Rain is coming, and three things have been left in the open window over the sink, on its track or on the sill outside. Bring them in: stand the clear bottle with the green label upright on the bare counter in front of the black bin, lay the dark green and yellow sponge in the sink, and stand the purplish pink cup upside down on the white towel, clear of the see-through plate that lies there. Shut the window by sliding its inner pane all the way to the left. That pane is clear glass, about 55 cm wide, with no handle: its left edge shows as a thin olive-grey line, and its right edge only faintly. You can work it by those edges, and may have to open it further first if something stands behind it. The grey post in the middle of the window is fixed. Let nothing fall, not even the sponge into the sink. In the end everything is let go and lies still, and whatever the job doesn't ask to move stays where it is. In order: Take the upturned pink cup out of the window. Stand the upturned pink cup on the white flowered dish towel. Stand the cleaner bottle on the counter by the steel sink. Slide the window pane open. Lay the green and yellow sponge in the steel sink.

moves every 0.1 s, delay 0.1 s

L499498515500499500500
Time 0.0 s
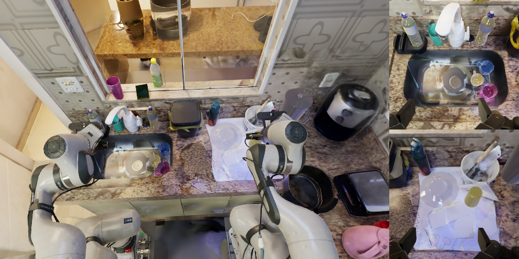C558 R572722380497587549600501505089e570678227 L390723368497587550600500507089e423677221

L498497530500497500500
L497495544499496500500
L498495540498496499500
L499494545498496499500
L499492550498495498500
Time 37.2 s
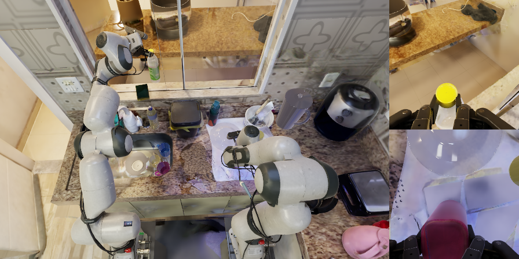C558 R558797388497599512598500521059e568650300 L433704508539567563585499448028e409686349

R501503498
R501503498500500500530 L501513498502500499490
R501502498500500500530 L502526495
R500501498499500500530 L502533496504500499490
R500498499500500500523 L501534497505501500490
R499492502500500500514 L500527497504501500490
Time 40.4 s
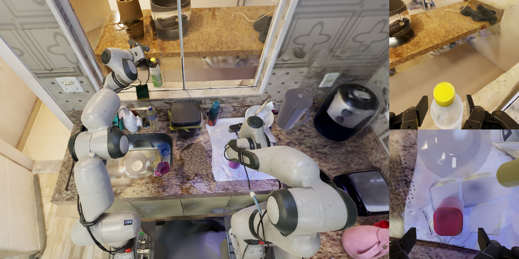C558 R558779388498599512598500522089e573650281 L433719507541564565585499447058e408680345

L503501507498500501500
L504501509
R500501502 L504502508
R500501502 L504504509497499502500
R500501502 L504505510496499503500
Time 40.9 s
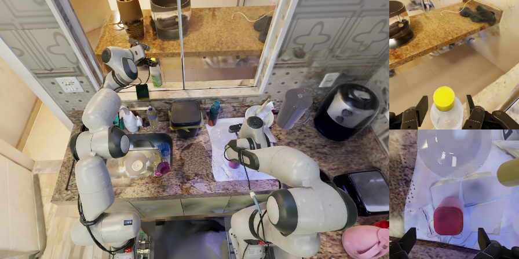C558 R558779387498599512598500522089e573650281 L434718508542564565584500446058e408682346

R500501502 L504504508496498502500
R500501502 L503503507496498502500
R500501502 L501503505497498501500
L500503503497498501500
L499504502497498501500
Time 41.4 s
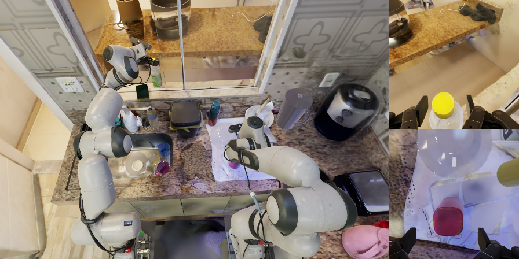C558 R558779388498599512598500522089e573650281 L435718510541565564584500446058e409685349

L499504501497499502500
L500503502498499501500
L500502502
hold
hold
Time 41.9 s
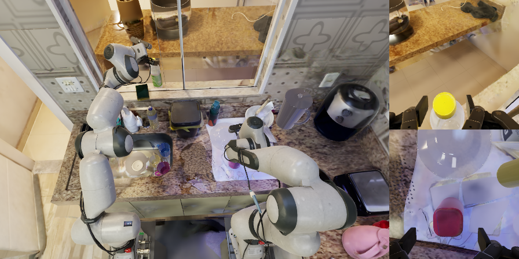C558 R558780388498599512598500522089e573650281 L435719511540567563585499447058e410686350

hold
hold
hold
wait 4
L500500499500500500460
L500500499500500500460
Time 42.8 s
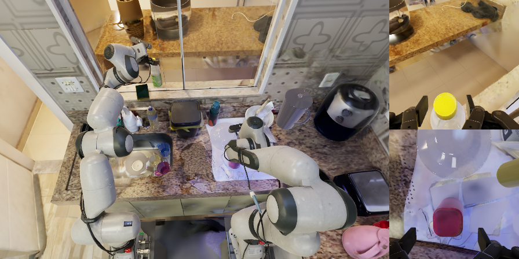C558 R558780388498599512598500521089e573650281 L435719511540567563585499447056e410687350

L500500499500500500460
L500500499500500500460
L500500499500500500465
L500500499499500500470
L500500499500500500470
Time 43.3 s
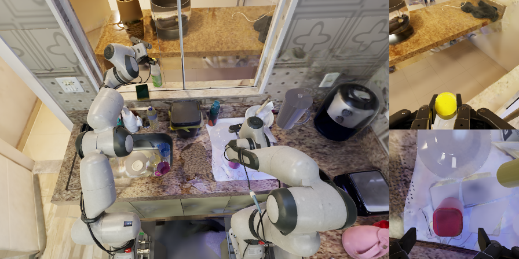C558 R558780388498599512598500522089e573650281 L435719511540567563585499447030e410687350

L500500499500500500470
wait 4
L500495499
L500491499
L498480497
L496469495
L493457493
L490450492
L491462494
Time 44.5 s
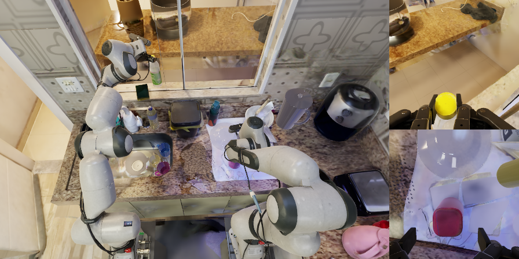C558 R558780388498599512598500522089e573650281 L435712510540567563585499447030e410686349

L494477497
L496491500
L498498502
L499499502
L498498502
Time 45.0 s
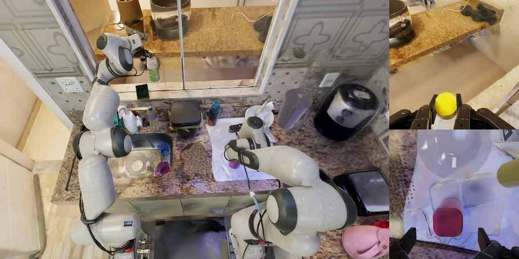C558 R558780388498599512598500522089e573650281 L433705508540567563585499447030e409684348

L498498503
L499498503
L499499503
L500500503
L500501502
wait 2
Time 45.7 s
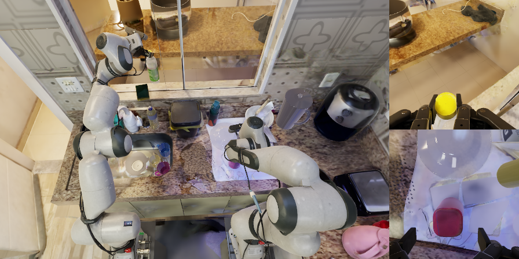C558 R558780388498599512598500522089e573650281 L433705508539567563585499448030e409685349

hold
L501499499
hold
R503486506503500500500 L498494486500501500490
R506473513507500499500 L494489473500503500490
R509462518510499498500 L490484460500504500490
R510467513509499498500 L491485461500504501490
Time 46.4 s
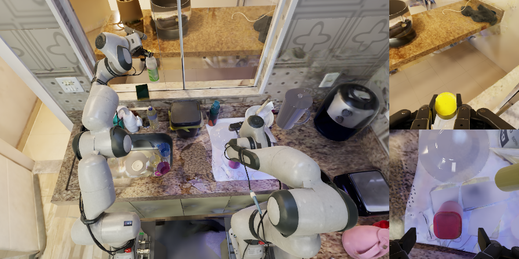C558 R558776391497599516598500522089e573650279 L432703507540567563585499447030e409683347

R514466512509499496500 L495488453500504500490
R516465513510499495500 L500492447500505500490
R518460516511499495500 L503495441500506500490
R515469512509499495500 L502498450500504500490
R515468513509499495500 L505501448501504501490
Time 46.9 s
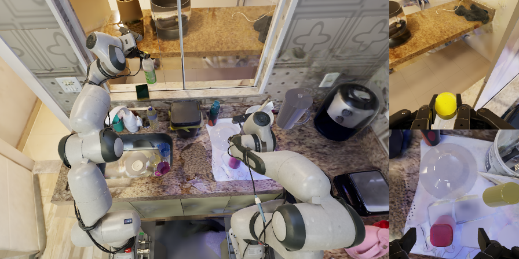C558 R561760398497595530597496522089e575652270 L430697493543567560582498443030e407670335

R515467514510499494500 L509504446501504501490
R516462518511499494500 L513506443502505500490
R514471513509499494500 L509506453502503500490
R514470514509499494500 L508506451502503501490
R515468517510498494500 L509507449502503501490
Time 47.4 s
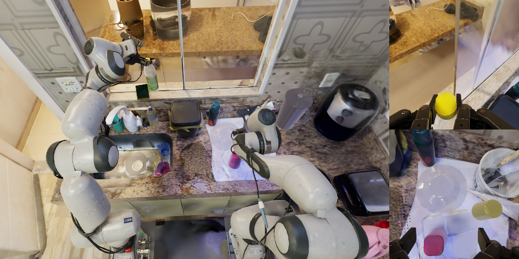C558 R564748404499591541597492522089e576654264 L436697480547568557579498438030e408660322

R516464521511498493500 L512506444502504500490
R514473516508499494500 L507506454503502500490
R514473517508498493500 L507506453503502501490
R514471520508498492500 L507506451503502501490
R516466525509498491500 L509506446503503500490
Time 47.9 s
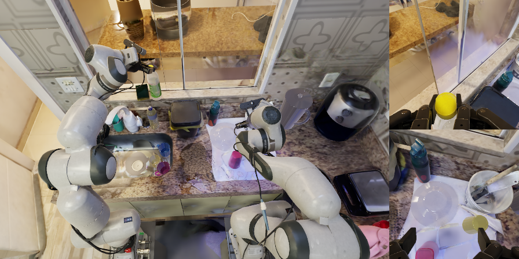C558 R567736410500586552596486523089e576655261 L442697466550568554575497434030e411655310

R514475519507498492500 L505505456503502500490
R514476522506498492460 L505506454503502501490
R514476525506498491460 L506506451503502501490
R515472530507497490460 L509507446503503500490
R513480526505498491460 L506506455502502500490
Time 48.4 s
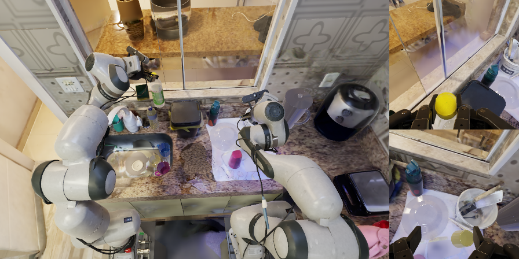C558 R570725417503580559595479524073e575655262 L447698454552568552572498431030e414651300

R513481528504498491460 L507506453502502500490
R513481532504497490467 L509506450502503500490
R514477536505496489476 L512506445502504499490
R512484530504497490485 L508505455502503499490
R513485532503497490495 L508505453502503500490
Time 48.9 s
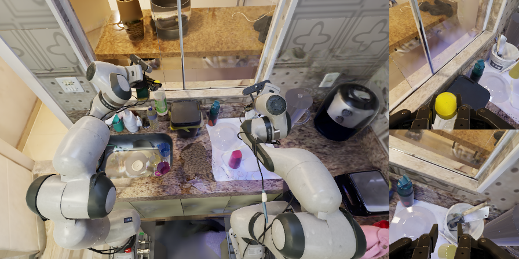C558 R573716425506575565592471525029e574653266 L453698441554568550569498428030e417649288

R514484535503497489500 L509506451502504500490
R515480539504496488500 L512506446502504499490
R513486532503497490500 L508505455503503499490
R513487534503497489500 L509508455503503498490
R513486536503497488500 L510511453503504498490
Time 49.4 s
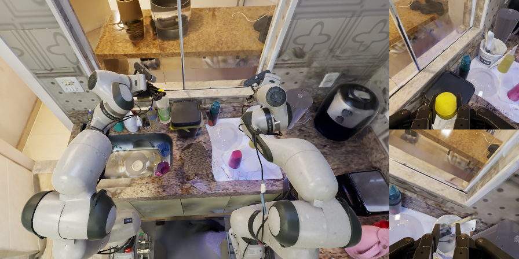C558 R576707436509571570588461528026e573651274 L459699426556569547565499424030e420650275

R514483541503496487500 L513515449502506498490
R511488533502497490500 L508512459502504499490
R511488535502497490500 L510517462503505498490
R512487537502496489500 L512522465503505498490
R513484541503496487500 L517530463502507498490
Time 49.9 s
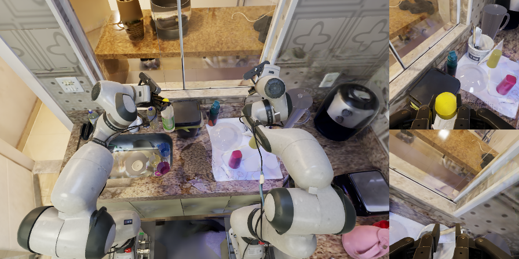C558 R578700445513567573583452529026e571650281 L466704414559569543560499420030e420651266

R511489534502497489500 L510524471502505498490
R510490535502497490500 L510527477503505498490
R511488536502496489500 L511531482504505498490
R512485540502496488500 L515538484504505498490
R509490533502497490500 L510531489504503499490
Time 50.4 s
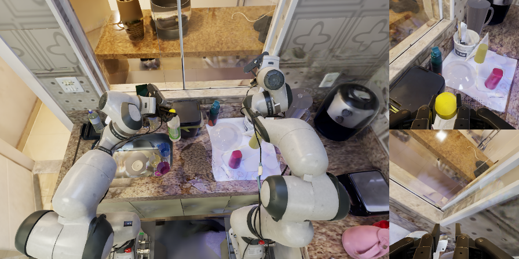C558 R581694454516563576577444531026e570649289 L473713406563569536552497415030e420651264

R508490534502497490500 L511535493504503499490
R508490536502496490500 L512538496504504499490
R509488540502496490500 L515544497503505499490
R507492533501497492500 L510536499503503499490
R506494535501497493500 L509538500503503499490
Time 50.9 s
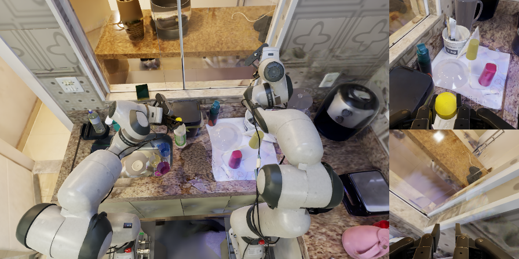C558 R584688464519559578570436532026e569649297 L480725403566568531545497411030e419650267

R504494537501497493500 L508541500503502499490
R504493541502497493500 L510547498503503499490
R502496535501497495500 L506538499503501500490
R501498536501497496500 L503541500503501500490
R502499537501498496500 L501543501503500500490
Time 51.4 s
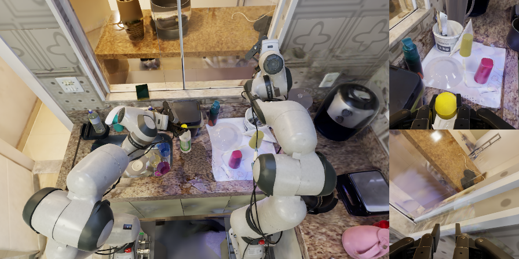C558 R586684473521556580564430532026e567651305 L486738402569567527539496408030e419649276

R502498540501498496500 L500549500503499500490
R501500534501498497500 L498541500503499501490
R501503535500498497500 L496543499503498501490
R501504534 L494543500503497501490
R502505534 L493544500503497501490
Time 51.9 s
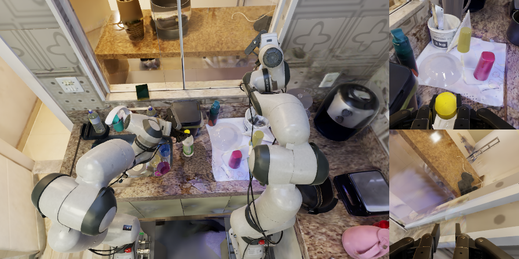C558 R587682482521555581561428533026e566653314 L489751402570566526537496407030e419649285

R502506532 L493542499503497502490
R503507525 L492531499503497503490
R503508524 L491525499503497503490
R504507524 L491520499503497502490
R503507524 L490518500503497502490
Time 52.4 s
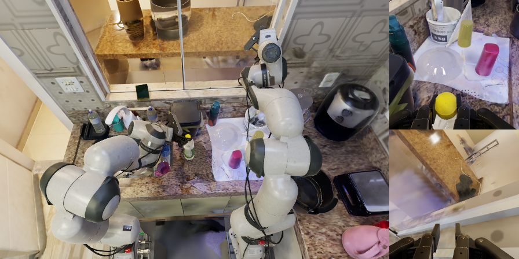C558 R587682490521554582560427533026e565655321 L489762402570566526537497407030e420650293

R503508523 L490517500502497502490
R502510519 L490515500502497502490
R501510514 L491515500503497502490
R500510510 L490515501503497502490
R500510508 L490515501503497503490
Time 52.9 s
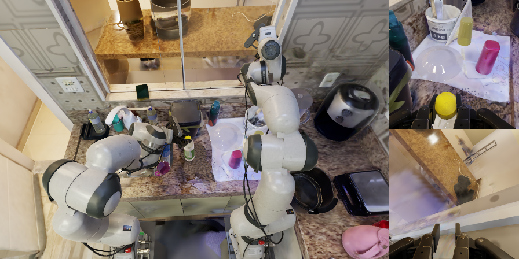C558 R588681494521553582560426532026e564657325 L489766402571566526537496407030e420651296

R500510506 L491515501502497503490
R500510506 L491514501502497502490
R500509506 L492511501503497502490
R499506504 L491509501503497502490
R500503503 L491507501503497503490
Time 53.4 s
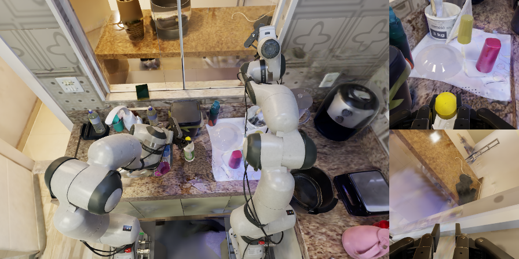C558 R588683496521555581560427533026e565658327 L489768402571566526537496407030e421651298

L491507500502497503490
L491506500502497503490
R500499498 L491507500502497503490
R499499498 L492506499502498502490
R499500498 L494505497
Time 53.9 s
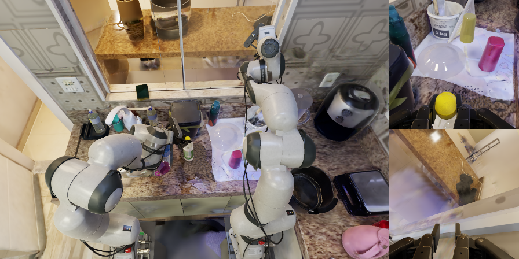C558 R588684497521555581560427534026e565658328 L488769403569566528539498408030e421651298

R499500498 L495504496
R499500498 L496502497
R499500498 L497500498
R499500498 L498500497
R499500498 L498500498
R499500498 L498500498
R500500498 L498500498
R500500498 L498500498
R500500498 L498500498
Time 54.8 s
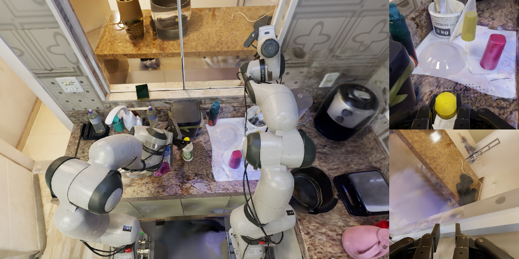C558 R588684497521555581560427534026e565658328 L487770402569567529539499408030e421651298

hold
hold
R500501498
R500501498
R500502498
R498502501 L501500500500500500540
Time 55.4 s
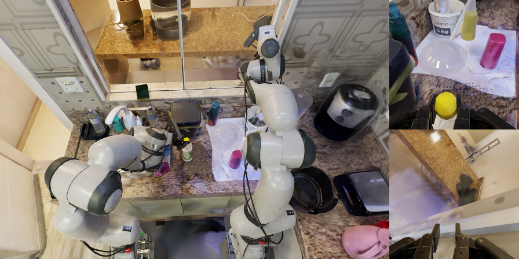C558 R588683496521555581560427534026e565658328 L487770402568567529539500408030e421651297

R496501504 L501499500500500500540
R496500506 L501499500500500500540
R497500508 L501497501500500500540
R499499510 L501492502500500500540
R500499511 L501488503500500500532
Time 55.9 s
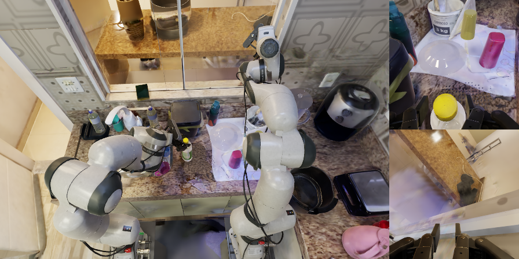C558 R587684496521555581560428534026e564658328 L487770401568567529539499408067e420651296

R500498512 L499473503500500500523
R500498513 L497461503499501500513
R500498513 L496451502499502500500
R501498514 L491452511498500500500
R501498514 L485457520497498501500
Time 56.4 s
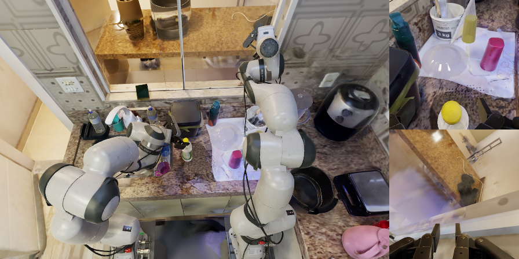C558 R587684496521556580560428535026e564658328 L486761403568568529538502408089e420650292

R501498515 L482464527496497502500
R501498515 L479471534495495502500
R501498515 L479475539495495502500
R501499515 L479478541494494502500
R501499514 L486486532495496502500
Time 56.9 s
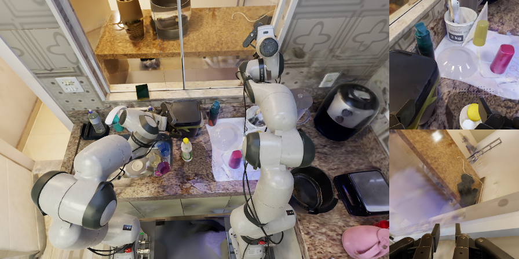C558 R587684497521556580560428534026e564659329 L477747414562571533544503410089e418650288

R501498514 L485489534494495502500
R501498514 L483491537493494502500
R501498514 L479489543493492503500
R501498513 L484492535494494501500
R502498510 L482495536493492501500
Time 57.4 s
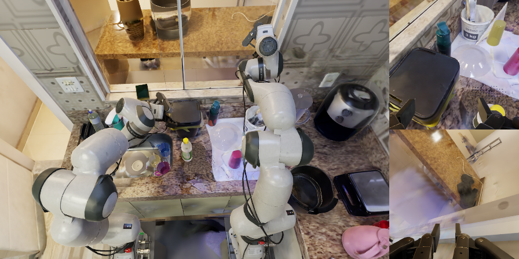C558 R586684500521556580560428534026e564660331 L470742425557574536552502414089e418650292

R503498508 L479497538492490502500
R503497506 L474497542492487503500
R502498505 L470498546492484503500
R501499505 L468500548491482503500
R500499505 L473502542492484502500
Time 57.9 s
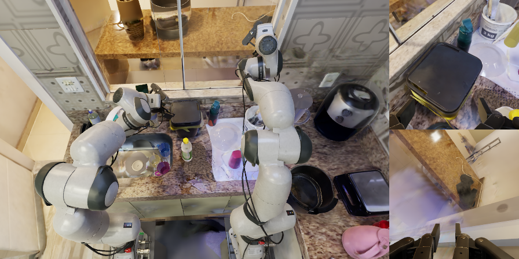C558 R587684501521555580560428534026e564661332 L461740435548579539564498423089e417651298

R499499505 L472504543492482502500
R499499505 L469506545492479503500
R499499505 L475506538494483502500
R498499505 L473507539494481502500
R497499505 L470509540493479502500
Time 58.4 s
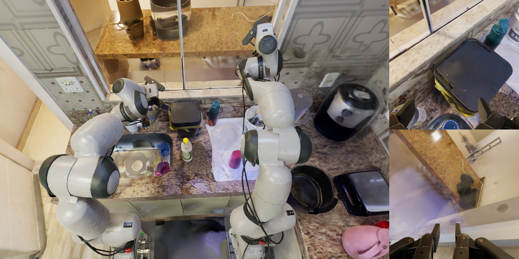C558 R587684501521556580560428534026e564661332 L451740446537583542579495439089e415653306

R496499505 L465511542492476503500
R495499505 L464512544492475503500
R494499505 L465513545491474503500
R493499505 L466514544491474502500
R492499504 L466515543490474502500
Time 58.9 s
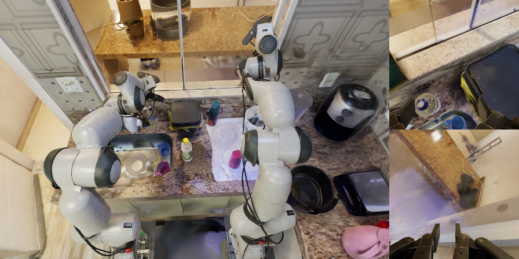C558 R587684501521556580560428534026e564661332 L439742456523587543593494463089e414656313

R491499504 L465516542490474503500
R491499504 L464516541490474503500
R490499504 L464515541490474503500
R489499504 L466515540491475504500
R488499504 L468514537492477504500
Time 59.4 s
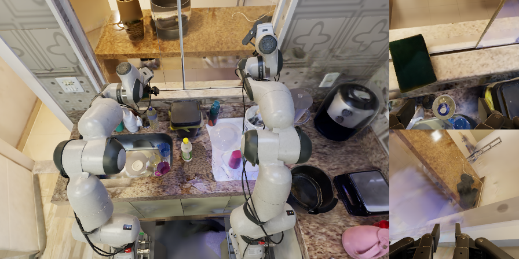C558 R587684501521556580560428534026e564661333 L426746468507592538600494496089e415662325

R488499504 L472513533493480504500
R488499504 L480511526494486503500
R488499504 L481510522495488503500
R489499504 L482509519495489503500
R489499504 L481509517495490503500
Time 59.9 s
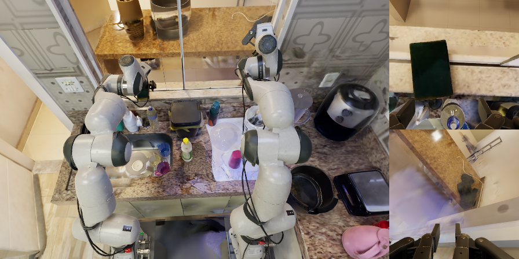C558 R586684501521556580560428535026e564661333 L420748475500594534599495513089e416669334

R490499504 L482509516496491503500
R490499504 L483509515496491504500
R492499504 L484509514496491504500
R494499504 L484509513496491504500
R495499504503501501500 L485508513497492503500
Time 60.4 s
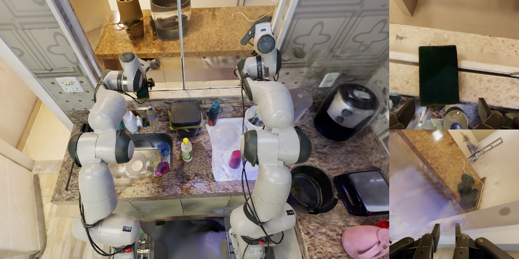C558 R585684501521556580559428535026e563661332 L417749478497595531598496520089e416672338

R495499504 L486508511497494503500
R495499504 L487508508497495503500
R495499504 L489507506497496503500
R495499505 L489507505498496503500
R495499505 L490507504498497503500
